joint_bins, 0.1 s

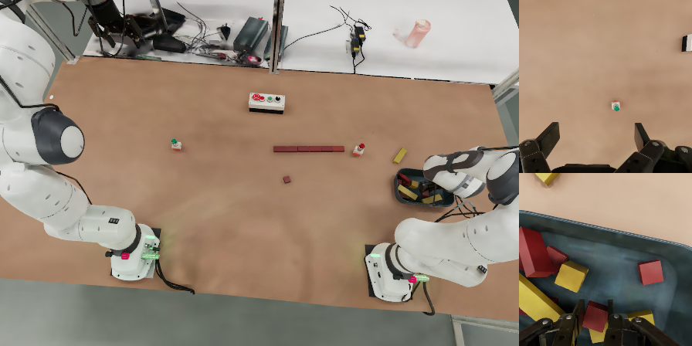R joints -31 3 0 -161 1 162 -42, 318 -717 40, 0 0 -100, 19 -98 0, 31. L joints -1 6 -1 -80 -3 86 1, 584 515 483, 0 -8 -100, -3 -100 8, 88. Camera -141 14 1178, 39 1 -92, 8 -100 2

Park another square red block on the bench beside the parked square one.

130 118 132 126 130 120 133 0 128 128 128 128 128 128 128 255
